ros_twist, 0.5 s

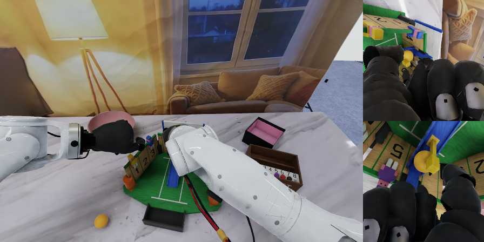R 520 22 149, 2 12 -99, -98 18 0, 39, tips -61 -106 192, -50 -156 204, -50 -116 104, -25 -109 113, -14 -106 107. L 481 152 223, 42 -12 -90, 37 -89 28, 29, tips -22 119 208, -9 145 208, -23 116 122, -2 109 119, 11 106 111. Camera 164 -9 619, 72 1 -69, 0 -100 -2

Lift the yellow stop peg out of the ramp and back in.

right_twist: {linear: {x: 0.002, y: 0.002, z: -0.030}, angular: {x: -0.03, y: -0.01, z: 0.02}}
right_gripper: {position: 0.032}
right_thumb: {thumb_x: 0.006, thumb_y: -0.006, thumb_z: -0.001}
right_index: {index_x: 0.006, index_y: 0.009, index_z: -0.004}
right_middle: {middle_x: 0.000, middle_y: 0.000, middle_z: 0.000}
right_ring: {ring_x: 0.000, ring_y: 0.000, ring_z: 0.000}
right_little: {little_x: 0.000, little_y: 0.000, little_z: 0.000}
left_twist: {linear: {x: 0.000, y: 0.000, z: 0.000}, angular: {x: 0.00, y: 0.00, z: 0.00}}
left_gripper: {position: 0.032}
left_thumb: {thumb_x: 0.000, thumb_y: 0.000, thumb_z: 0.000}
left_index: {index_x: 0.000, index_y: 0.000, index_z: 0.000}
left_middle: {middle_x: 0.000, middle_y: 0.000, middle_z: 0.000}
left_ring: {ring_x: 0.000, ring_y: 0.000, ring_z: 0.000}
left_little: {little_x: 0.000, little_y: 0.000, little_z: 0.000}
